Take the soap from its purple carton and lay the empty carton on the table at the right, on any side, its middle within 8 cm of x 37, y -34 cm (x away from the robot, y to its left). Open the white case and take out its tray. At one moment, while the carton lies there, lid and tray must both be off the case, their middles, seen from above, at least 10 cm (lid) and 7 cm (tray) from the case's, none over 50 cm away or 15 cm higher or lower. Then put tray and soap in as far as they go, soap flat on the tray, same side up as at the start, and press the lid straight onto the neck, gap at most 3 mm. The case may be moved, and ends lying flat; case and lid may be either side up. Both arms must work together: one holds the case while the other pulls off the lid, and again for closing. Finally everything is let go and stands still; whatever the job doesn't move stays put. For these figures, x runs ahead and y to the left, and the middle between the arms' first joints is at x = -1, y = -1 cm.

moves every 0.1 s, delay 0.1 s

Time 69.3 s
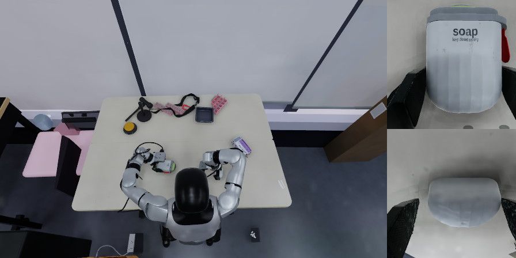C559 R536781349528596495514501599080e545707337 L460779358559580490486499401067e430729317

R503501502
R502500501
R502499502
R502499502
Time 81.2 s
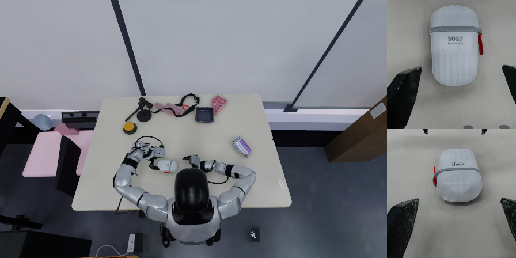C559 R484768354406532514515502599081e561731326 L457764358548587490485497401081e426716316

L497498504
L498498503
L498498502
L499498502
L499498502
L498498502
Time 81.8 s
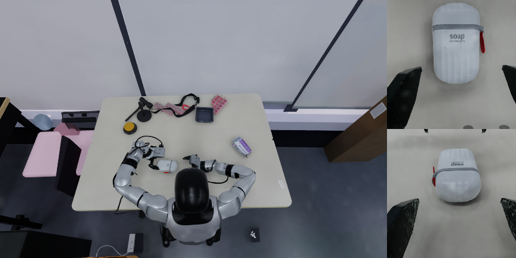C559 R484768355406532514516502599081e561731326 L456764358547588491486497401081e426716316

L498498502
L498498502
L499498502
L499498502
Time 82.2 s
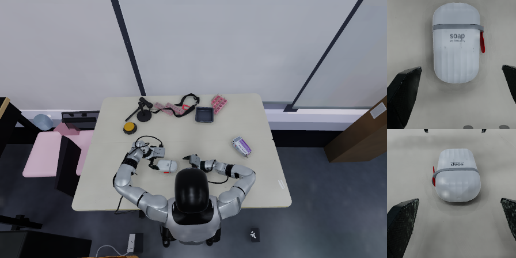C559 R484768355406532514516502599081e561731326 L456764358547588491486497401081e426716316

L499498502
L499498502
L499498502
L499498502
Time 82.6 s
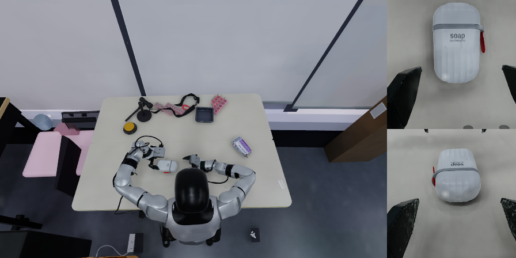C559 R484768355406532514516502599081e561731326 L456764358547588491486497401081e426716316

done
